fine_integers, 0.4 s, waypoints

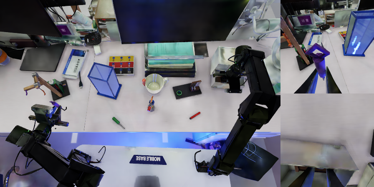R 433 -396 48, 4 0 -100, -3 100 0, 21. L 220 420 158, 94 -11 -33, -14 -99 -5, 15. Camera 7 5 866, 38 5 -92, 5 -100 -4
43264,-39607,4830,-440,31054,61,2138,22027,41989,15788,25251,-2204,17930,1460

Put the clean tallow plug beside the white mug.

43264,-39606,4830,-449,31053,55,0,23302,53585,13811,27425,5006,19339,0
